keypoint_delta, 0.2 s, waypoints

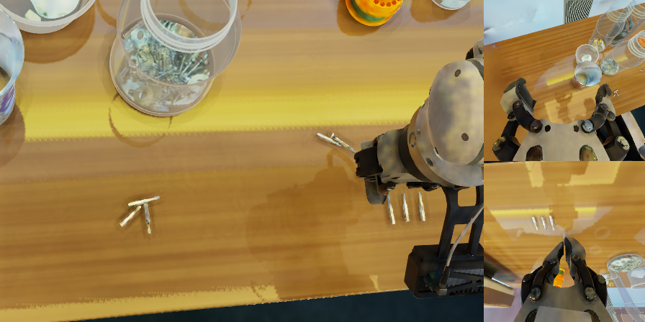R 319 805 181, -1 100 0, -100 -1 -9, 2. L -153 629 213, 20 57 80, 97 -2 -22, 120. Camera 847, 22 95 22, 97 -22 0

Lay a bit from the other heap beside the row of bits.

R507501501495500499504500499
